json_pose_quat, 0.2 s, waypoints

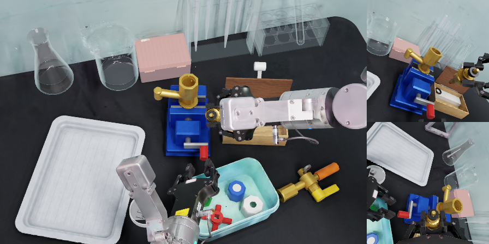R 516 -61 185, 43 68 -59, 84 -7 54, 24. L 463 -26 91, 87 -36 -35, -14 -84 52, 31. Camera 98 59 852, 52 -8 -85, -15 -99 0
{"right": {"position": [0.516, -0.061, 0.185], "rotation": [0.063, -0.578, -0.680, -0.448], "gripper": 0.024}, "left": {"position": [0.463, -0.026, 0.091], "rotation": [0.268, 0.818, 0.081, 0.502], "gripper": 0.031}}

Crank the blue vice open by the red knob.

{"right": {"position": [0.518, -0.063, 0.186], "rotation": [-0.035, -0.419, -0.787, -0.452], "gripper": 0.011}, "left": {"position": [0.463, -0.025, 0.091], "gripper": 0.030}}
